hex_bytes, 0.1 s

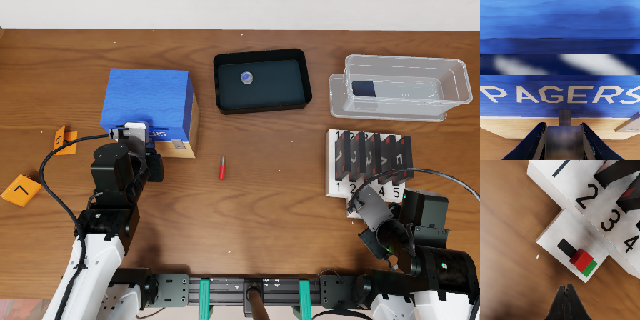R 295 689 92, 2 91 41, 77 -28 57, 0. L -211 647 253, 3 58 81, 100 0 -3, 22. Camera 786, 0 95 32, 100 0 0

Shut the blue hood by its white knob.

86D7FD7D282F8627F28AA7F07FF803800800800652
